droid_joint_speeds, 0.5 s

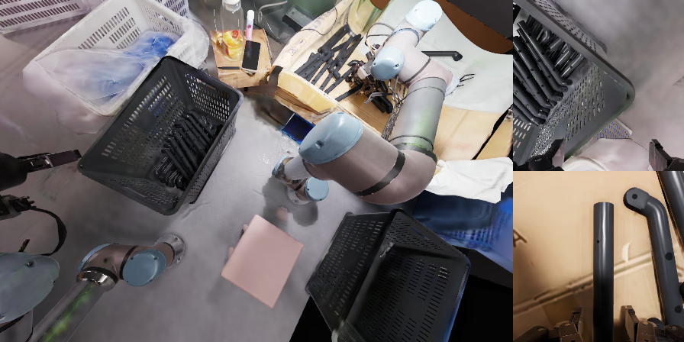R joints 42 -96 103 -106 -94 24, 351 -726 286, 2 -17 -99, 99 14 0, 48. L joints 72 -126 112 -104 -81 -15, 384 364 413, 48 -8 -87, 18 98 1, 87. Camera 87 -32 868, 13 -18 -98, -39 -91 11

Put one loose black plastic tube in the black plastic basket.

[-0.01, 0.01, 0.01, -0.01, 0.01, -0.02, 0.91, 0.00, 0.00, 0.00, 0.00, 0.00, 0.00, 0.00]
